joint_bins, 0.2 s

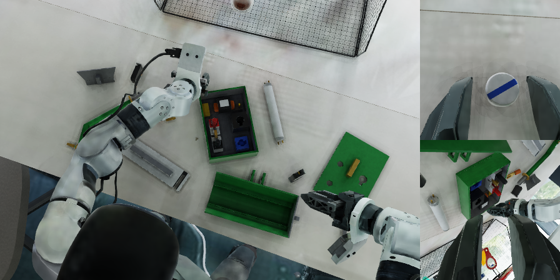R joints -66 -100 68 9 -94 -51 -70, 239 -218 155, 17 77 -62, -45 62 65, 20. L joints -73 23 -50 45 -86 33 40, 458 86 30, 70 3 -71, 5 -100 1, 38. Camera 83 -81 889, 26 10 -96, 33 -95 -1

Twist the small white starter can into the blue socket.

128 128 128 128 128 128 128 59 126 127 127 131 128 129 127 22
